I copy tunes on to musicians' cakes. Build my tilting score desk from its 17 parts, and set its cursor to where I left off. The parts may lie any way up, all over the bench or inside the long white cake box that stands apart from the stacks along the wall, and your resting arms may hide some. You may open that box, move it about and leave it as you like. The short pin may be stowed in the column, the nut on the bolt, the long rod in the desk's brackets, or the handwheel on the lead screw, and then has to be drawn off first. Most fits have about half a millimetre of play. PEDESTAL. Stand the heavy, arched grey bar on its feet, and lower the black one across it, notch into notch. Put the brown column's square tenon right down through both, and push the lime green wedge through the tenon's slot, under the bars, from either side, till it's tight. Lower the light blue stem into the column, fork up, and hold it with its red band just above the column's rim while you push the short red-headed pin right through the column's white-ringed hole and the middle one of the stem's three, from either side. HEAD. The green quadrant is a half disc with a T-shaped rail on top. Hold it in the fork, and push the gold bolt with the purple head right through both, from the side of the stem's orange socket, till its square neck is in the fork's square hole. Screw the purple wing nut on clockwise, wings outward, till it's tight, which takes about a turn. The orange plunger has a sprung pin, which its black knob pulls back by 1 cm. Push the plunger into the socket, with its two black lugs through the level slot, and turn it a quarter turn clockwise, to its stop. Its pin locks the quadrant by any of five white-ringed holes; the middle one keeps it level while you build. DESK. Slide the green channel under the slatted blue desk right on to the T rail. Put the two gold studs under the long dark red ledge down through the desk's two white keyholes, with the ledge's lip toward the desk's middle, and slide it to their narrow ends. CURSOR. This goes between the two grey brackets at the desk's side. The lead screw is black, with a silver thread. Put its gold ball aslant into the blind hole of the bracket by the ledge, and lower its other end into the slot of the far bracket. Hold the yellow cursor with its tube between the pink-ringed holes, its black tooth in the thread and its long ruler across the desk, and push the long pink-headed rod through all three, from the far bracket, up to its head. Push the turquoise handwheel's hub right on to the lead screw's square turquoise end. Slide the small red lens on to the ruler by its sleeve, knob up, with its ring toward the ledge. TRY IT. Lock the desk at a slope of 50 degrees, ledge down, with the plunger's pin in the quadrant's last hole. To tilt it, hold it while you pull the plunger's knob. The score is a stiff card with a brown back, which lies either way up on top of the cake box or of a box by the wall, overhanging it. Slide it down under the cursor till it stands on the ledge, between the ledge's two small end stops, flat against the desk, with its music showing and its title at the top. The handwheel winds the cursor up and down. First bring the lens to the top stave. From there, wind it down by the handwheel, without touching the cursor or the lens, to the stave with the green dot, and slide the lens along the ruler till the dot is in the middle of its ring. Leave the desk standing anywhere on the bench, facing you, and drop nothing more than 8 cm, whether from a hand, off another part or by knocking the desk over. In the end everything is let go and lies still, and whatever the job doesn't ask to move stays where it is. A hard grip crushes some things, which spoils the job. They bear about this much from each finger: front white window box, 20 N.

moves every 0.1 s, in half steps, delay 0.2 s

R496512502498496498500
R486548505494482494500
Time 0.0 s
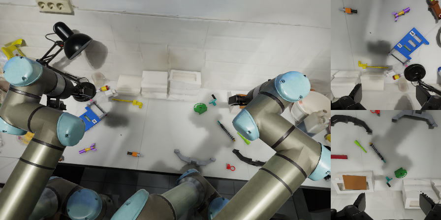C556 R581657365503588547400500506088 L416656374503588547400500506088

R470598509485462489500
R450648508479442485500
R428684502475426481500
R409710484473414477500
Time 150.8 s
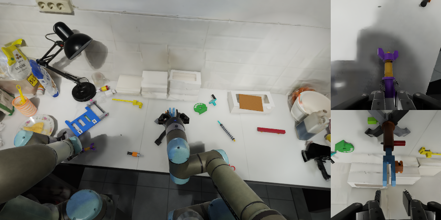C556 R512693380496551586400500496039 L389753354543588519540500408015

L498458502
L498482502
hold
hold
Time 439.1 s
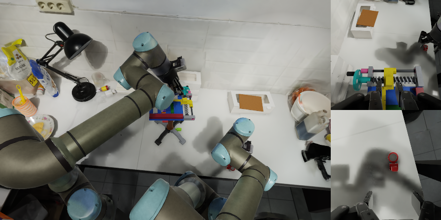C556 R581740339506600499470501405066 L522671392548588505504504400025

R500504496
R500502498
hold
hold
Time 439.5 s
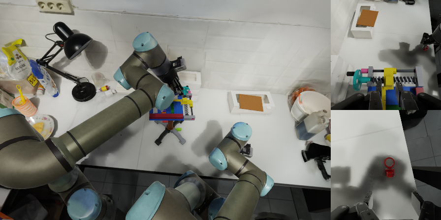C556 R581742337507600499471501404066 L522671392548588505504504400025

R508510498500500500464
R514520495500500500464
R520526495500500500464
R514520495500500500481
R514520497
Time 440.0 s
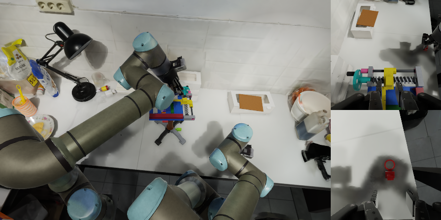C556 R583744336507600499471501404033 L522671392548588505504504400025

R514522495
R518528495
R514522495
R508524498
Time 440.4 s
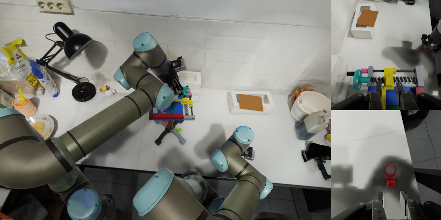C556 R586748335508600499471501404030 L522671392548588505504504400025

R504526500
R502528500
R502522500
R500520500
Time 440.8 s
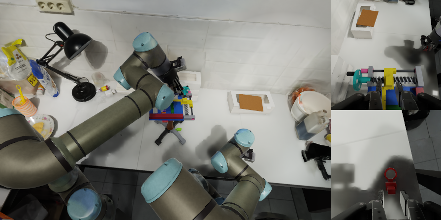C556 R588753335508600499471501404030 L522671392548588505504504400025

R500516500
R500514500
R500508500
R500508500
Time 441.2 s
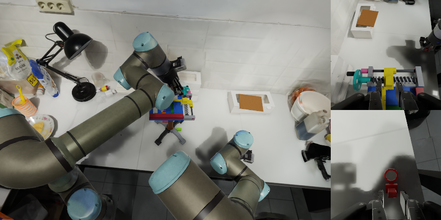C556 R588756335508600499471501404030 L522671392548588505504504400025

hold
hold
R500500500500500502470
R500500500500500502470
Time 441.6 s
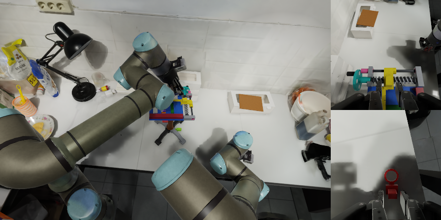C556 R588757335507600499471501404030 L522671392548588505504504400025

R500500500500500500471
R500500500500500500486
R500500500500500500487
R500500500500500500487
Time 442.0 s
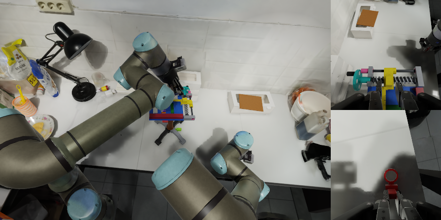C556 R588757335507600499471501404014 L522671392548588505504504400025

hold
hold
hold
hold
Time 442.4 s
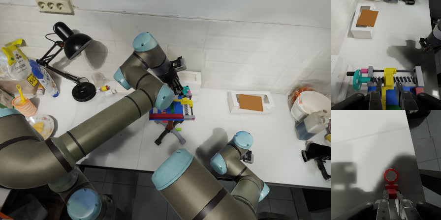C556 R588757335507600499471501404014 L522671392548588505504504400025

R498492500
R498482500
R500444500
R502414500
R502392500
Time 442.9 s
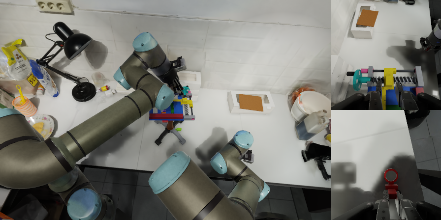C556 R587753335507600499471501404014 L522671392548588505504504400025

R502394500
R502394500
R502394500
R500394500
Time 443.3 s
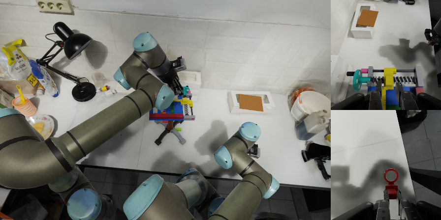C556 R588733335507600499471501404014 L522671392548588505504504400025

R500394500
R500396500
R500394500
R500394500
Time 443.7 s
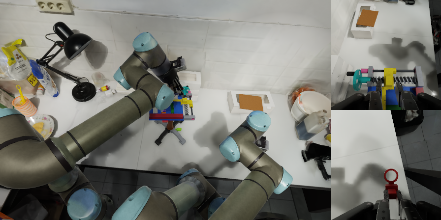C556 R588714335507600499471501404014 L522671392548588505504504400025

R500394500
R500434500
R502472500
hold
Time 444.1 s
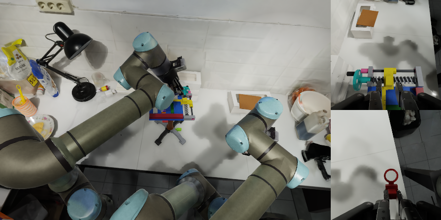C556 R588696335507600499471501404014 L522671392548588505504504400025

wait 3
L482476507504496496500
L433408523513488487500
L362318535527474477500
L295242526540464468500
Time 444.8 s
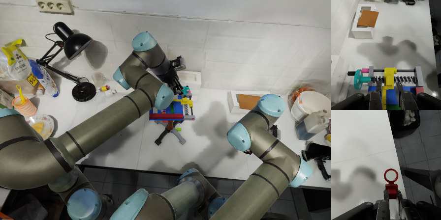C556 R588696335507600499471501404014 L518666394550586509507506400025

L352318509529474479500
L331306482533472478500
L305288448539468478500
L327314448535472480500
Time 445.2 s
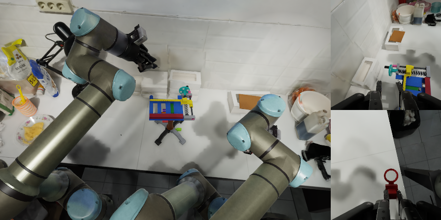C556 R588696335507600499471501404014 L490631397558574534526523406025

L352348429531476484500
L370370420529478487500
L370370414529478487500
L446444457514490493500
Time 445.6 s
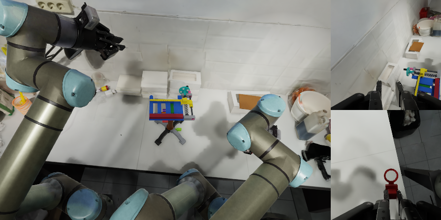C556 R588696335507600499471501404014 L456595384558554561547539421025

L487486489
hold
hold
hold
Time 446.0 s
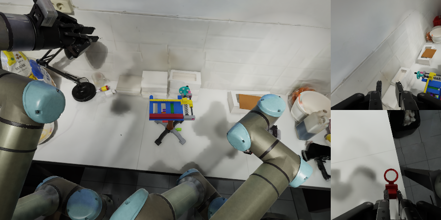C556 R588696335507600499471501404014 L449588378556549567552542425025

R498500502
R496496506500502500490
R495492512502506502490
R493486518502510502490
R489482527502512502490
R486478533502512500490
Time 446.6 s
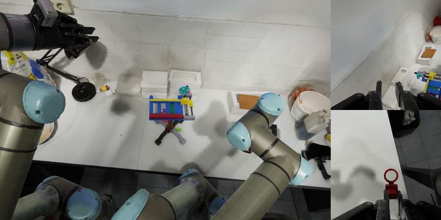C556 R587695337506600500468502405014 L449588378556549567552542425025

R484474539502514500490
R480470545502518502490
R477468551502520502490
R469468556502522502490
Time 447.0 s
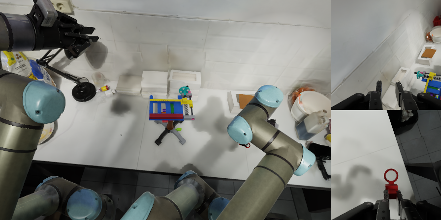C556 R584690344506600500459503409014 L449588378556549567552542425025

R463468560502524502490
R457466564502526502490
R451466566504526504490
R445466569504528504490
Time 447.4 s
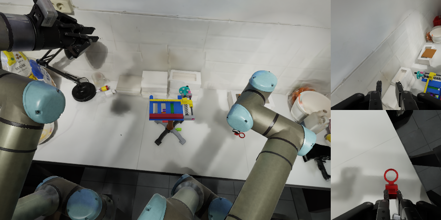C556 R578685355505600501446503416014 L449588378556549567552542425025

R437468571502530504490
R430468574500530502490
R421472572500530504490
R415472570502530504490
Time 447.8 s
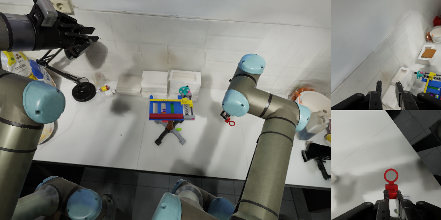C556 R567679368503600502431503428014 L449588378556549567552542425025

R409476569502530504490
R401476567500530504490
R395480561500530504490
R389482558500532504490
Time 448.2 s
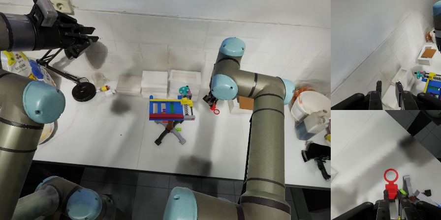C556 R551674381501600502418502442014 L449588378556549567552542425025

R384486552500530502490
R382488546498530504490
R380492538498528504490
R379494532498528504490
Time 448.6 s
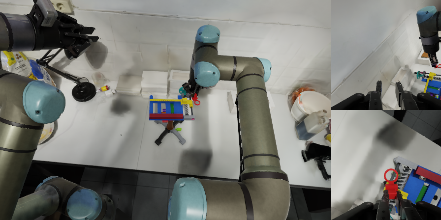C556 R530671391499600502409500459014 L449588378556549567552542425025

R381496526498526502490
R385496520498526502490
R389498514498524502490
R394500507498522502490
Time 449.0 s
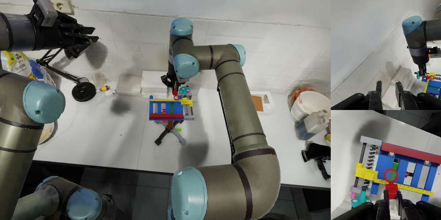C556 R508671396497600501403498476014 L449588378556549567552542425025

R402502503498518502490
R412502500498516500490
R422502498498516500490
R434502497498514500490
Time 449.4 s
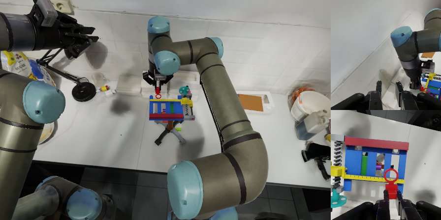C556 R490671397496600501401496489014 L449588378556549567552542425025

R448502495498510500490
R462500496498506500490
R476500497
R490500498
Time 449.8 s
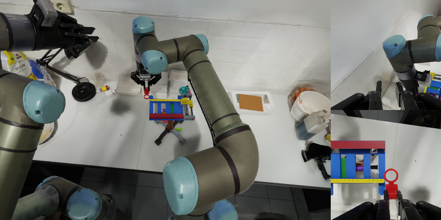C556 R480671396496600500400496496014 L449588378556549567552542425025

R496500498
hold
hold
hold
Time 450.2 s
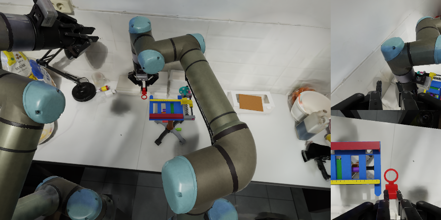C556 R478672396496600500400496497014 L449588378556549567552542425025

R498530502
R498588502
R500610498
R502570496
R500518498
hold
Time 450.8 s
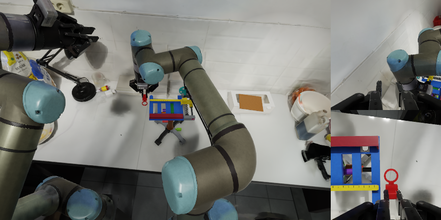C556 R478687396496600499400496497014 L449588378556549567552542425025

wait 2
R502498502
R504498502
R506500502
R508500500
R508502500500502500490
R506500500
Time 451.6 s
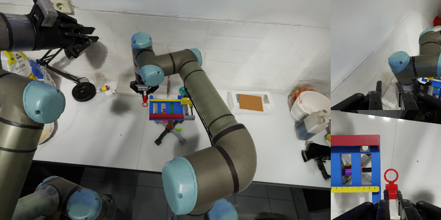C556 R479687396496600500400496496014 L449588378556549567552542425025

R506502502
R506500502
R508502502
R506500500
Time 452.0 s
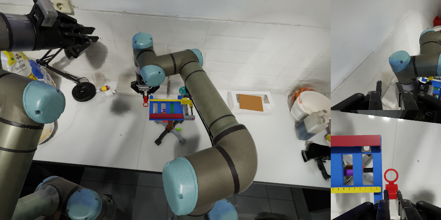C556 R480687397496600500400496497014 L449588378556549567552542425025

R508502500
R506500500
R506502502
R506500500
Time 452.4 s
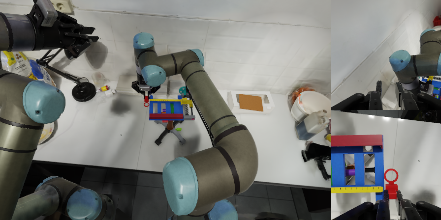C556 R481687397496600500400496497014 L449588378556549567552542425025

R506500500
R506500500
R506502502
R508502502
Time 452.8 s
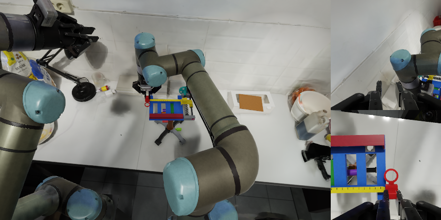C556 R481687397496600500400496497014 L449588378556549567552542425025

R508500500
R506500500
R506500500
R506502500
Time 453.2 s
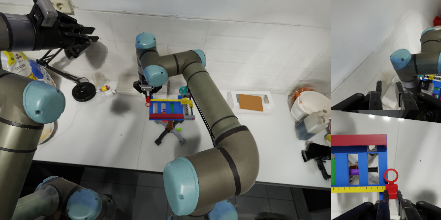C556 R482687397496600500400496497014 L449588378556549567552542425025

R508500500
R506500500
R508500500
R506502500
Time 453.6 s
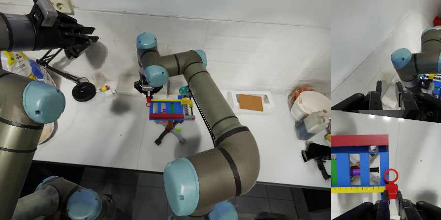C556 R483687397496600500400496497014 L449588378556549567552542425025

R508502500
R506502502
R508500500
R506500500
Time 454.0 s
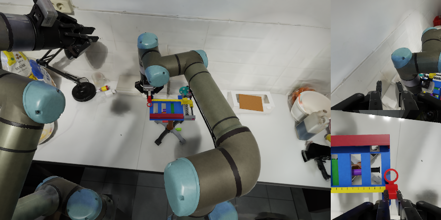C556 R484687397496600500400496497014 L449588378556549567552542425025

R508500500
R506502500
R508502500
R506502500
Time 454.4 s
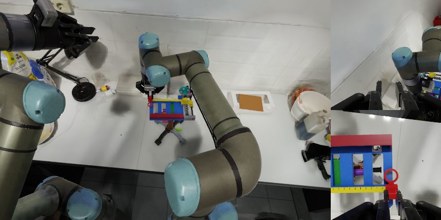C556 R485687397496600500400496497014 L449588378556549567552542425025

R508500502
R506500502
R506500500
R506500500
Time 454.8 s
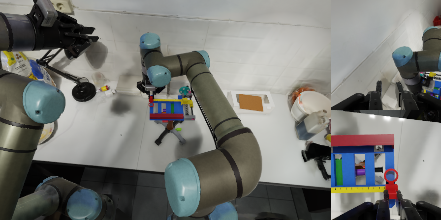C556 R486687397496600500400496497014 L449588378556549567552542425025

R508500500
R508502500
R508502500
R506502500
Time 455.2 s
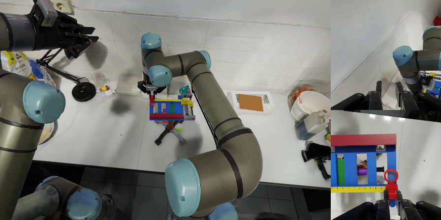C556 R487687397496600500400496497014 L449588378556549567552542425025

R506500500
R506500500
R508500500
R508500500
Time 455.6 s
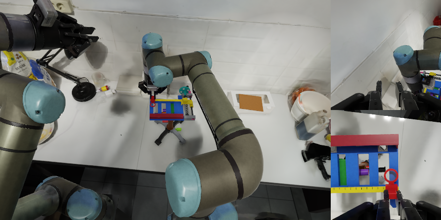C556 R488687397496600500400496497014 L449588378556549567552542425025

R506500500
R506502502
R506502500
R508502500
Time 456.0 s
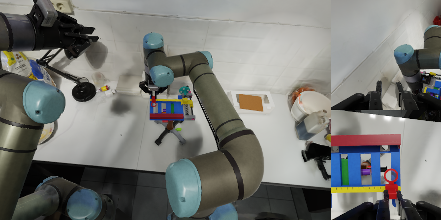C556 R489687397496600500400496497014 L449588378556549567552542425025

R506500500
R508500500
R506500500
R508500500
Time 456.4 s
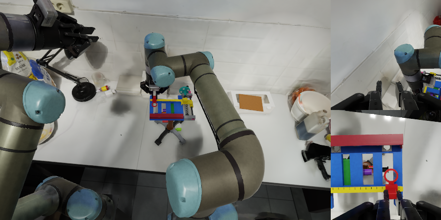C556 R490687397496600500400496497014 L449588378556549567552542425025

R506502500
R508502500
R506502500
R506500502
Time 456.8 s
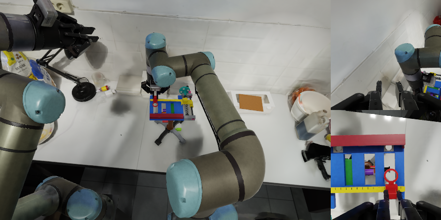C556 R491687397496600500400496497014 L449588378556549567552542425025

R504500502
R506500500
R504500500
hold
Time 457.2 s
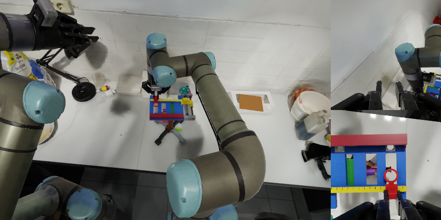C556 R492687397496600500400496497014 L449588378556549567552542425025

hold
hold
R502500500500502498514
R500500500500502498510
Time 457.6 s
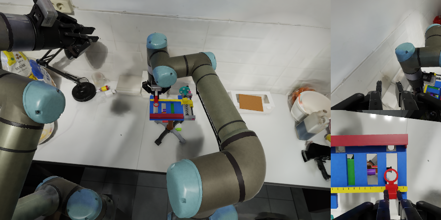C556 R492687397496600500400496497014 L449588378556549567552542425025

R500500500500500500510
hold
R500500500
hold
